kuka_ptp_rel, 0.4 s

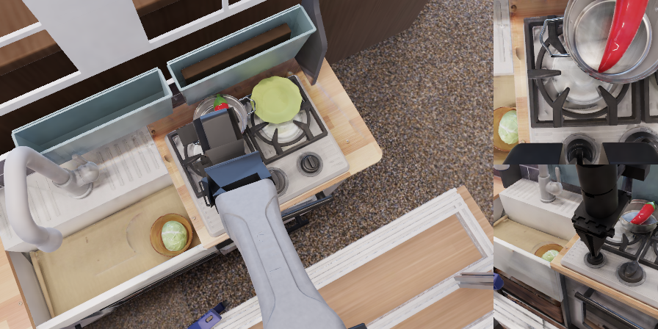R joints -7 88 55 -41 -2 -5, 271 -32 30, 27 0 -96, -4 -100 -1, 6. Camera 154 9 746, 22 -12 -97, -45 -89 1

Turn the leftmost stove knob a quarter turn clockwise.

PTP_REL {A1 1.44, A2 1.77, A3 2.34, A4 -4.86, A5 10.23, A6 37.62}
GRIP(0.0)
